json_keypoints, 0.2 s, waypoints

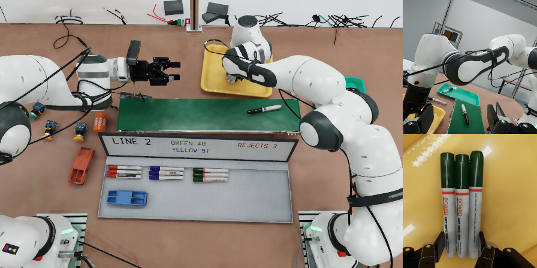R 689 -182 21, 0 0 -100, -67 -74 0, 50. L 552 54 271, 0 -100 0, -94 0 35, 76. Camera 7 3 1092, 34 -3 -94, -1 -100 3
{"right": {"points": [688.9, -183.0, 141.3, 712.4, -156.4, 21.4, 665.3, -208.5, 21.2]}, "left": {"points": [551.7, 173.6, 270.7, 507.3, 53.5, 288.2, 596.7, 53.6, 254.3]}}

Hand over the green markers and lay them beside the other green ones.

{"right": {"points": [689.1, -182.8, 161.3, 698.9, -171.2, 41.3, 678.7, -193.7, 41.3]}, "left": {"points": [551.3, 174.0, 270.8, 506.1, 54.1, 287.9, 596.1, 53.9, 254.4]}}
